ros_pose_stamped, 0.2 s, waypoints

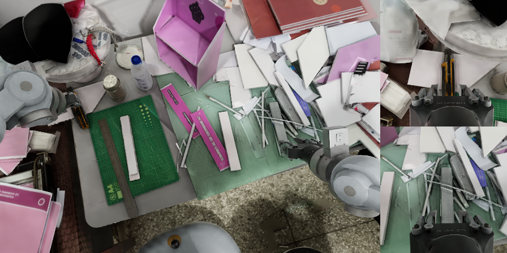R 323 -463 51, 49 -11 -86, -22 -98 0, 46. L 651 120 53, 36 4 -93, 12 -99 1, 40. Camera 243 -123 766, 29 -11 -95, -34 -94 0
right_pose: {position: {x: 0.3234, y: -0.4626, z: 0.0515}, orientation: {x: 0.959, y: -0.105, z: 0.260, w: 0.030}}
right_gripper: {position: 0.0458}
left_pose: {position: {x: 0.6508, y: 0.1196, z: 0.0527}, orientation: {x: -0.981, y: -0.060, z: -0.182, w: 0.008}}
left_gripper: {position: 0.0403}

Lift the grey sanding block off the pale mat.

right_pose: {position: {x: 0.3317, y: -0.4672, z: 0.0319}, orientation: {x: 0.960, y: -0.106, z: 0.258, w: 0.032}}
right_gripper: {position: 0.0461}
left_pose: {position: {x: 0.6507, y: 0.1200, z: 0.0522}, orientation: {x: -0.981, y: -0.062, z: -0.181, w: 0.009}}
left_gripper: {position: 0.0406}
